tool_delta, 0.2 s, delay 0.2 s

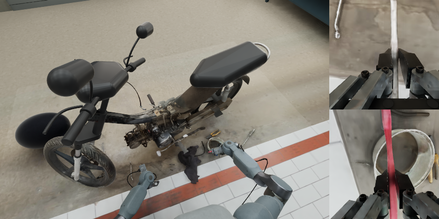R 453 1357 489, 5 95 32, -25 -30 92, 9. L -155 1396 290, -14 95 27, 91 2 42, 11. Camera 1493, 0 83 55, 100 0 0

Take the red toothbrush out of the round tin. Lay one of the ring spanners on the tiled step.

R553466483500507497491 L458500484494496524489
